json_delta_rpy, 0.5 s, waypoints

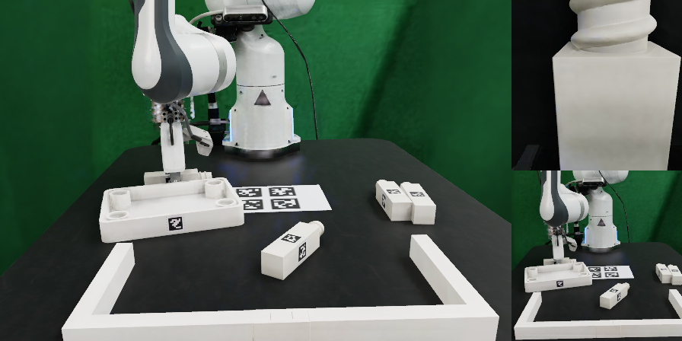R 211 -187 25, 0 0 -100, 99 10 0, 30. Camera 1018 -99 274, -95 8 -29, 9 100 -2

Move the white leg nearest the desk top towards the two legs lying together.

{"arm": {"position": {"x": -1.2, "y": 1.0, "z": -0.1}, "rotation": {"roll": 0.0, "pitch": 0.3, "yaw": 0.1}, "grip": 0.35}}
